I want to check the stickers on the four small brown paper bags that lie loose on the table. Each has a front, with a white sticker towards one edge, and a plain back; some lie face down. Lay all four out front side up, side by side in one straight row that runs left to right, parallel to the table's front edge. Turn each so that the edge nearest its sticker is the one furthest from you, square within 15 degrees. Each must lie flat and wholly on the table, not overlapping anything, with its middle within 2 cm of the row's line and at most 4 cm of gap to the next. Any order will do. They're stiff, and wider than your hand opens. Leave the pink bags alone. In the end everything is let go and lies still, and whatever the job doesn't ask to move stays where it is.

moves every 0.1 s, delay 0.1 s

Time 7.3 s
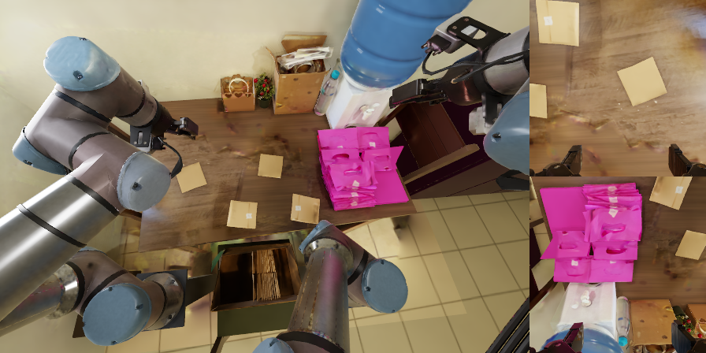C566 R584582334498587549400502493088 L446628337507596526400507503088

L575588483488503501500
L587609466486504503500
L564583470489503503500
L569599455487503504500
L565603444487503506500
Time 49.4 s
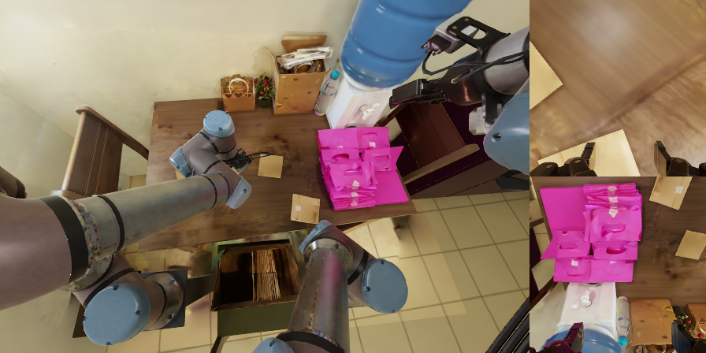C566 R584582334498587549400502493088 L475685336500600500425500434063

L499501500500516500500
L499501500500507500500
L493501503500504500500
L476501512
L450501523500503500500
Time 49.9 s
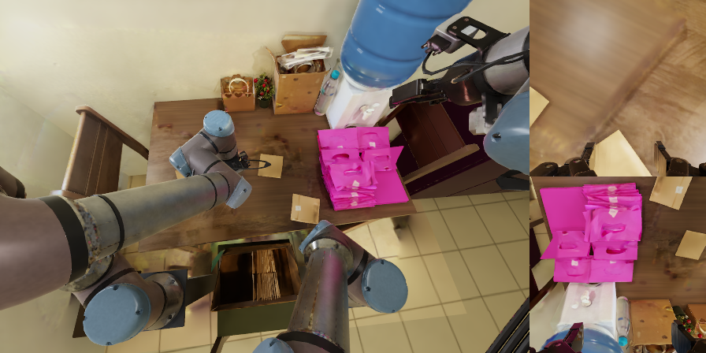C566 R584582334498587549400502493088 L475685336501600500413501450063

L422502533500505500500
L397502539500506500500
L380503538500507500500
L403502528500505501500
L403502522500505501500
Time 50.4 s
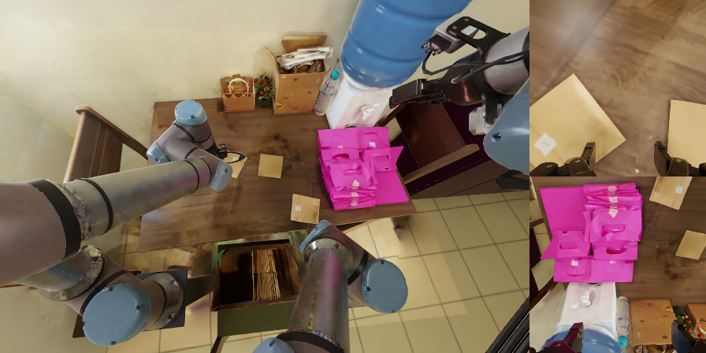C566 R584582334498587549400502493088 L452685346501600500411501455063

L412502515500504501500
L426502510500503500500
L446502506
L467502503
L482501502
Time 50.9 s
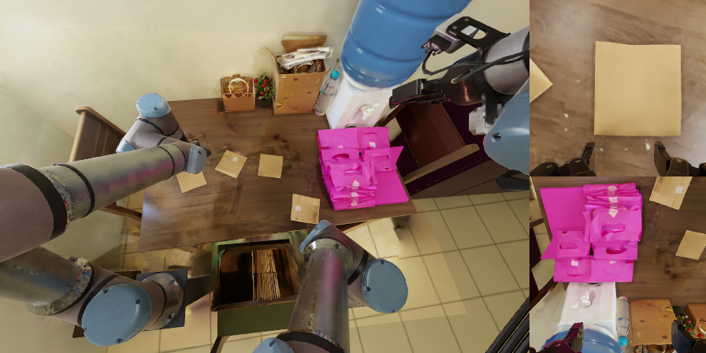C566 R584582334498587549400502493088 L428686351500600501409501459063

L492501501
L496501500
hold
hold
hold
